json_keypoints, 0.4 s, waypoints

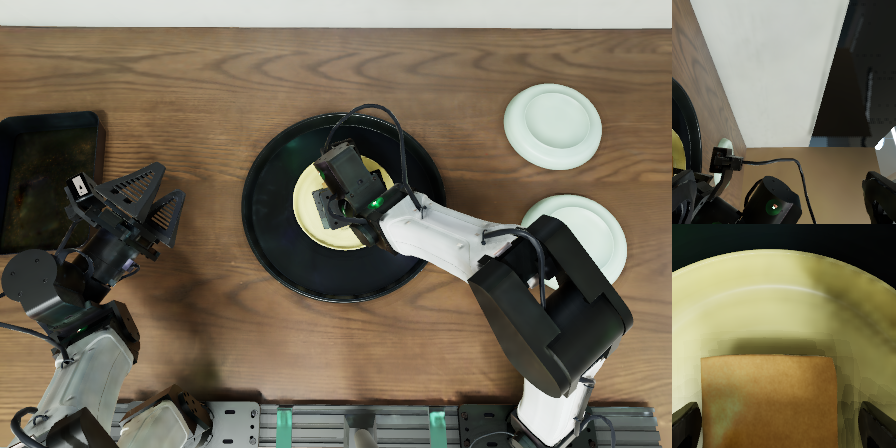R 382 23 24, 50 18 -85, 36 -93 1, 75. L 310 263 222, 84 -54 0, 1 1 100, 80. Camera 63 35 788, 32 0 -95, 1 -100 0
{"right": {"points": [322.1, 0.9, 125.4, 364.9, 67.0, 23.1, 399.0, -21.6, 24.2]}, "left": {"points": [209.2, 327.3, 221.5, 310.5, 263.2, 271.5, 310.0, 262.0, 172.0]}}

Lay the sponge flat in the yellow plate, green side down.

{"right": {"points": [284.5, -36.0, 230.6, 329.3, 33.0, 131.1, 364.2, -55.7, 131.0]}, "left": {"points": [209.3, 327.3, 221.6, 310.6, 263.1, 271.7, 310.1, 262.0, 172.0]}}
